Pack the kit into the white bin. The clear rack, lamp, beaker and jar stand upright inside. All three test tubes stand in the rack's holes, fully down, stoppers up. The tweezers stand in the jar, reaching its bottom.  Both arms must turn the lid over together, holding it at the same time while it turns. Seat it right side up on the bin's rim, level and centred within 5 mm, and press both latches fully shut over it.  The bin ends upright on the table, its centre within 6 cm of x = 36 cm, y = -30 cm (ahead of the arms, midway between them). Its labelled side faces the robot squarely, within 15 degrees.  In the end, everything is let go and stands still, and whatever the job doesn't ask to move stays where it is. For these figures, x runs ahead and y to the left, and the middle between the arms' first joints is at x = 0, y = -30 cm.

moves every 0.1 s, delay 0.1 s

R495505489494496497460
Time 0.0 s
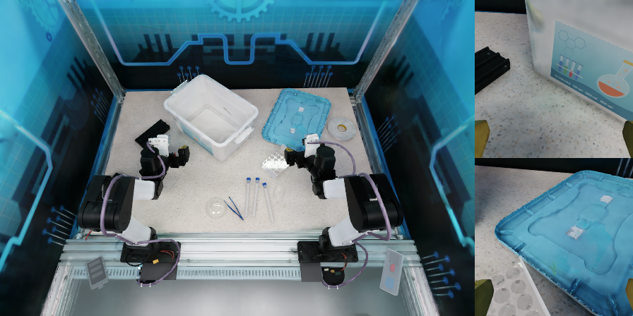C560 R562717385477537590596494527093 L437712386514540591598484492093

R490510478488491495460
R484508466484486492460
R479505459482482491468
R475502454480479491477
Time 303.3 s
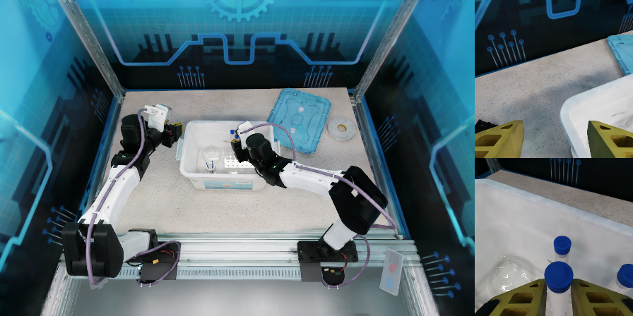C560 R501696380453538580585496552014 L446672385536537586593498463043

R502523498498500498500
R502523497497500497500
R502523496496499497500
R503523496496499497500
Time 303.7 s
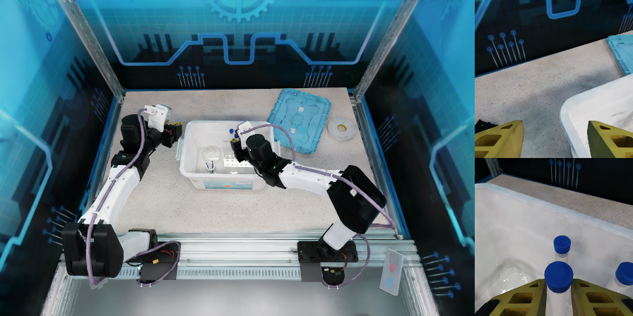C560 R500696380452536580585496552014 L446672385536537586593498463043

R503523496496499496500
R503523496496500496500
R503522496495500496500
R503522496495500495500
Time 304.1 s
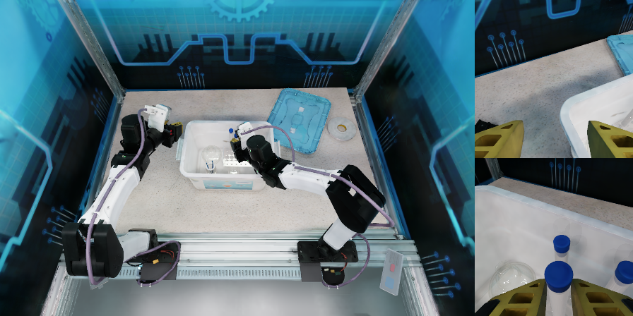C560 R500696381452534581585496552014 L446672385536537586593498463043

R504522495494499495500
R504521495494499495500
R504520495494499495500
R502508497497500497500
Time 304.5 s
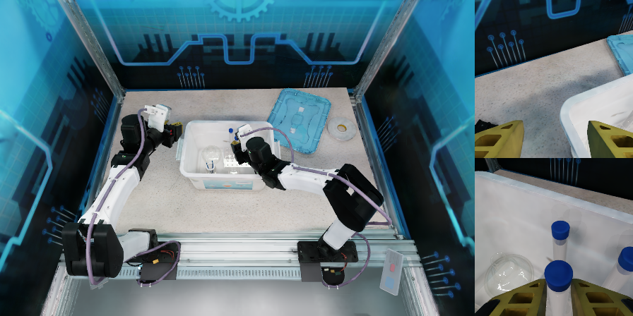C560 R501701380453538580585495552014 L446672385536537586593498463043

R500495500
R500496499
R500495499
R500495499
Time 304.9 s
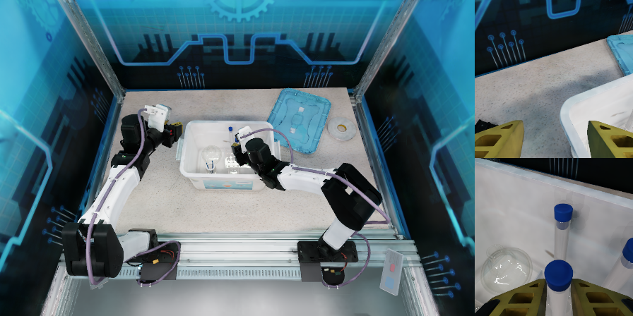C560 R501703380454539579585495552014 L446672385536537586593498463043

R500495500
R500496500
R500496500
R500496500
R500496499
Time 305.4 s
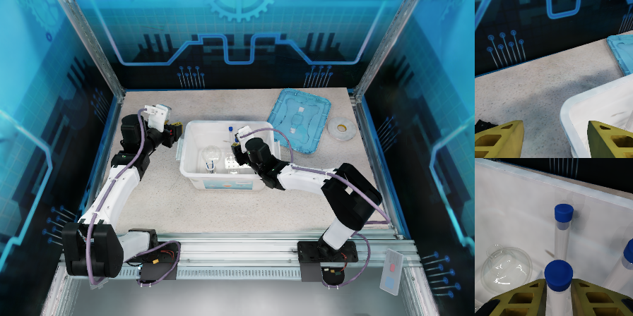C560 R501703380454540579585494552014 L446672385536537586593498463043

R500496500
R499496500
R499496501
R499496501
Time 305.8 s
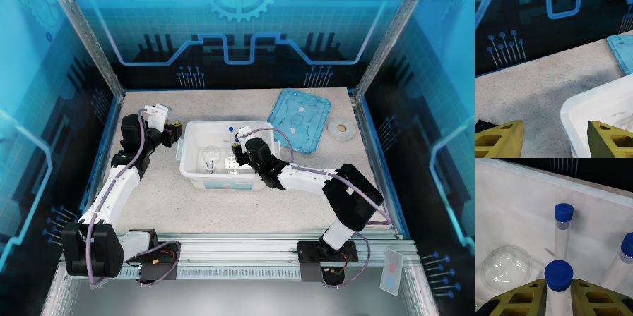C560 R501703380454541579585494552014 L446672385536537586593498463043

R499496501
R499496501
R499494501
R499492500
R499490501
R499488501
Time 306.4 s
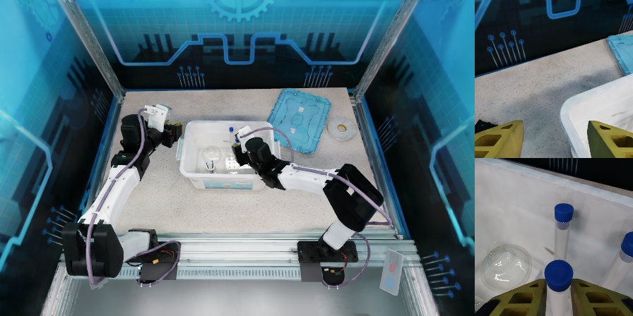C560 R501703379454542579585494552014 L446672385536537586593498463043

R498485501
R498483502
R497480502502500503500
R497478503503500504500
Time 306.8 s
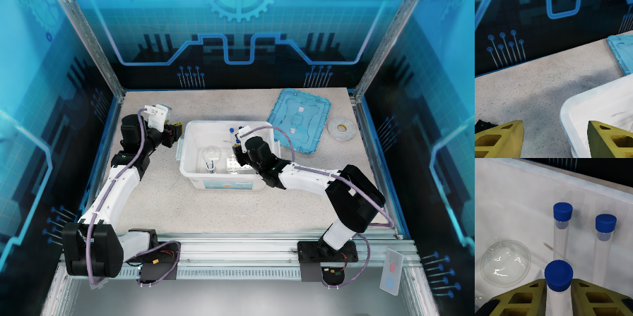C560 R502703379455545578585493553014 L446672385536537586593498463043

R496475504504500504500
R495472505505500505500
R494469506505500506500
R494466506506500507500
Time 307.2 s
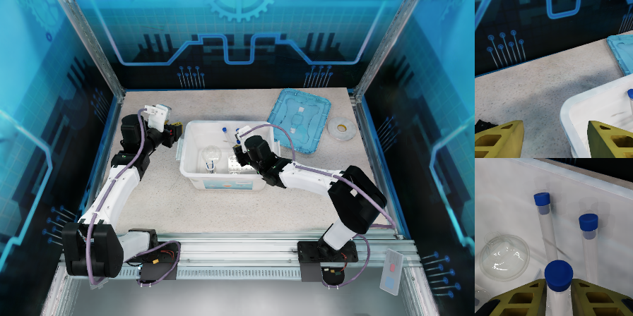C560 R503703378457548576585492553014 L446672385536537586593498463043

R493464506507500508500
R492461507508500509500
R491457509509500510500
R490454510510500510500
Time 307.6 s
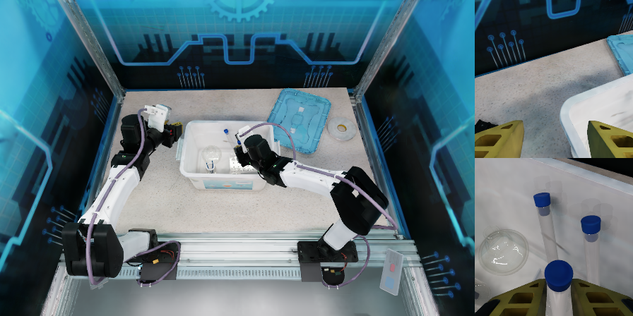C560 R504702377458551575584491553014 L446672385536537586593498463043

R490455510510500511500
R490458510510500511500
R490461509510500510500
R490462510510500510500
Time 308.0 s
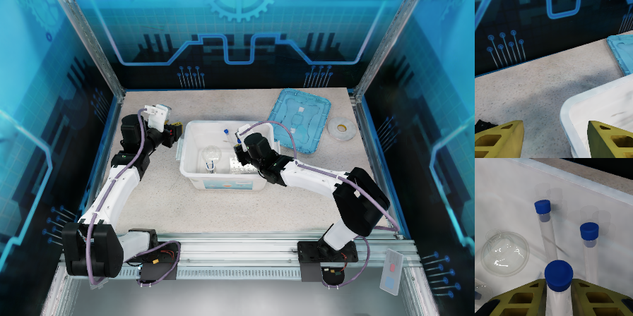C560 R504701377458551575584491553014 L446672385536537586593498463043

R490462510510500510500
R491465509509500510500
R492471508508500509500
R493479506507500507500
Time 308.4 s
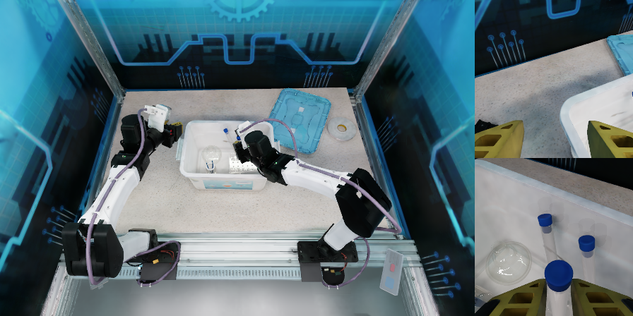C560 R503696378456547577585493553014 L446672385536537586593498463043

R495486505505500505500
R496492503503500504500
R498495502502500502500
R499498501
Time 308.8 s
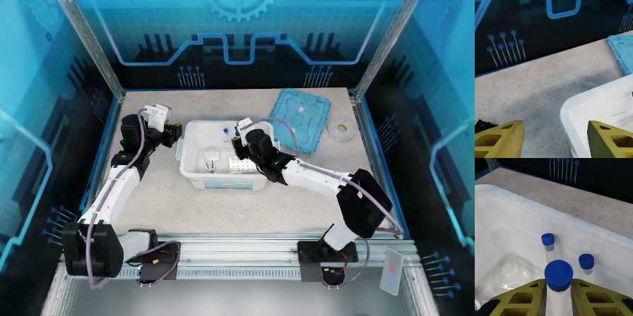C560 R501692379454541579585494552014 L446672385536537586593498463043

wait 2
R500502500
R500502500
R500502500
R500502500
R500502500
R500502500
R500502500
R502498497497500497500
R505493495495500495500
